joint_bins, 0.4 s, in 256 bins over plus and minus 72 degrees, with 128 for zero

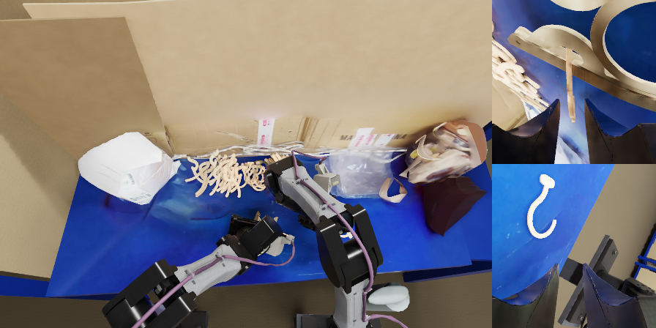R joints 27 121 86 -95 39 70, 248 -197 88, -16 -79 -59, -40 -50 77, 22. L joints -48 95 41 -9 -26 58, 288 60 22, 61 -2 -79, -78 17 -60, 23. Camera 55 35 921, 42 0 -91, 3 -100 1

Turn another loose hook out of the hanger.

128 128 128 128 128 128 65 128 128 128 128 128 128 64
